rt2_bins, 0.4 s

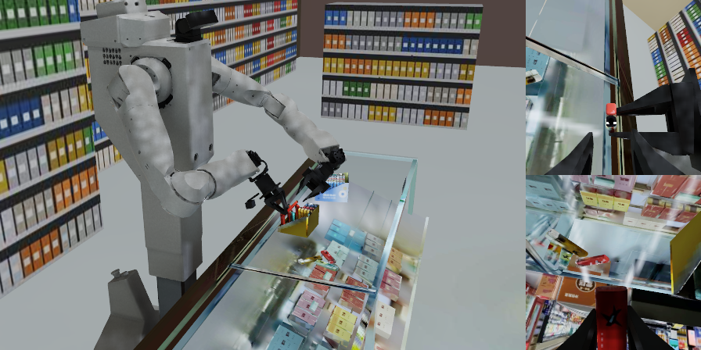R 447 -12 131, 64 -6 -77, -10 98 -16, 23. L 495 29 178, -34 -85 -40, -78 2 62, 30. Camera 962 -1655 891, -32 88 -34, 94 34 0

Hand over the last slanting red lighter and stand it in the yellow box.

0 128 128 128 128 127 128 204 122 115 119 128 128 128 167
